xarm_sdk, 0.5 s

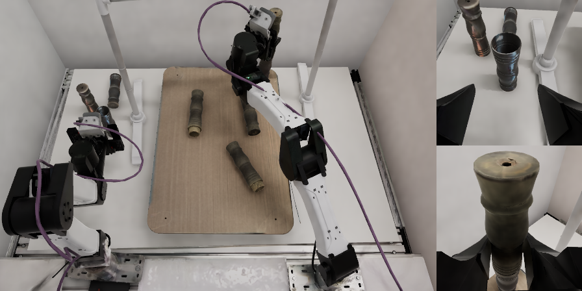R 637 -134 281, 81 -58 7, -58 -82 -1, 36. L 370 366 119, 97 17 -15, 17 -99 0, 78. Camera -141 -3 961, 50 1 -87, 5 -100 1
right.set_servo_cartesian([636.8, -133.7, 281.1, -8.2, -86.1, 152.9])
right.set_gripper_position(342)
left.set_servo_cartesian([370.4, 365.9, 119.5, -179.8, -81.1, 9.5])
left.set_gripper_position(743)

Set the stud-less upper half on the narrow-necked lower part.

right.set_servo_cartesian([631.3, -135.8, 281.7, 22.1, -86.4, 121.3])
right.set_gripper_position(0)
left.set_servo_cartesian([370.4, 365.8, 119.6, -179.7, -81.2, 9.4])
left.set_gripper_position(738)
